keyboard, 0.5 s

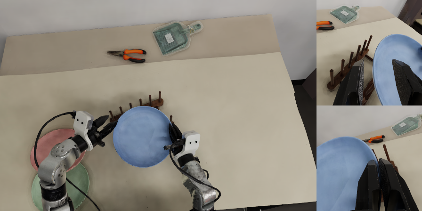R 40 849 307, -34 13 93, 89 37 27, 5. L -144 803 311, 64 33 69, 77 -30 -57, 29. Camera 1015, 0 91 41, 100 0 0

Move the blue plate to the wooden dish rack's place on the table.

R> a1 x5 L> d21 f33 w15 x4
